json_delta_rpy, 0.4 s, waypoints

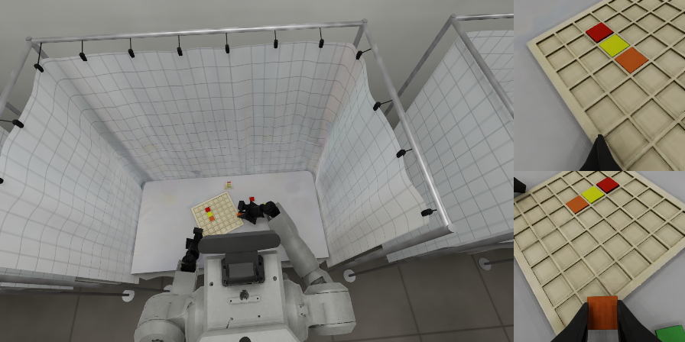R 438 30 43, 14 75 -64, 97 -25 -8, 22. L 358 239 19, 78 -13 -62, -24 -96 -11, 0. Camera 37 -30 1355, 44 -3 -90, -7 -100 0

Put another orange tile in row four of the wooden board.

{"right": {"position": {"x": 27.3, "y": 84.9, "z": 6.1}, "rotation": {"roll": -7.7, "pitch": -2.3, "yaw": 28.1}, "grip": 0.18}, "left": {"position": {"x": -0.2, "y": 0.0, "z": 0.0}}}
